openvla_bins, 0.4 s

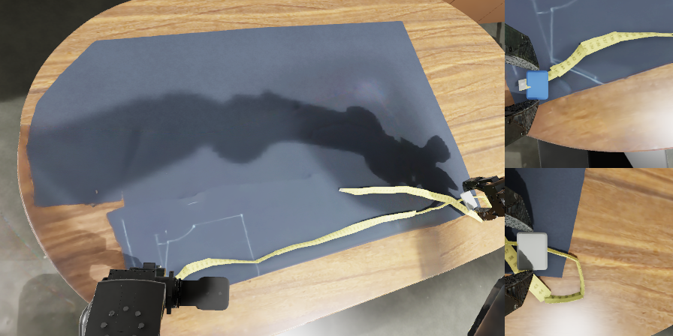R 584 87 1082, -5 16 99, 43 90 -12, 49. L -190 242 773, -15 31 94, -2 95 -31, 38. Camera 848, 31 -29 -91

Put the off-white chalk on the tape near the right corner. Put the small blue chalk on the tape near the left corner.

128 128 128 128 128 128 168 128 127 128 129 128 128 135
